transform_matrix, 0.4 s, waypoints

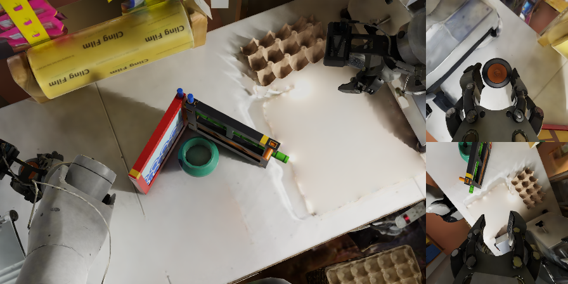R 452 -366 286, 27 39 -88, 84 -54 1, 49. L 562 258 118, 52 48 -70, 67 -74 0, 58. Camera 200 2 1063, 28 -12 -95, -39 -92 0
right matrix: 0.468 0.843 0.266 0.452 0.745 -0.538 0.394 -0.366 0.475 0.013 -0.880 0.286; gripper: 0.049
left matrix: 0.524 0.672 0.524 0.562 0.471 -0.740 0.479 0.258 0.710 -0.004 -0.705 0.118; gripper: 0.058

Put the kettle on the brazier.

right matrix: 0.469 0.842 0.266 0.452 0.744 -0.539 0.394 -0.366 0.476 0.013 -0.879 0.286; gripper: 0.050
left matrix: 0.657 0.353 0.666 0.535 0.247 -0.936 0.252 0.166 0.712 -0.001 -0.702 0.213; gripper: 0.042
